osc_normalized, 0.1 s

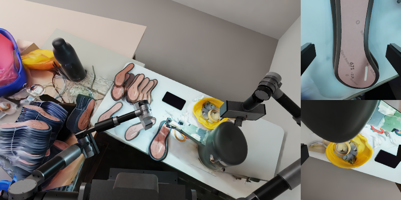R 391 -395 426, 1 0 -100, 4 100 0, 82. L 454 23 92, -2 3 -100, -86 -51 0, 64. Camera 67 -25 1356, 39 1 -92, 6 -100 2

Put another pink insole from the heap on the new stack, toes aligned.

[0.000, 0.000, 0.000, 0.000, 0.000, 0.000, -1.00, -0.025, 0.009, -0.067, 0.015, 0.013, -0.001, -0.56]
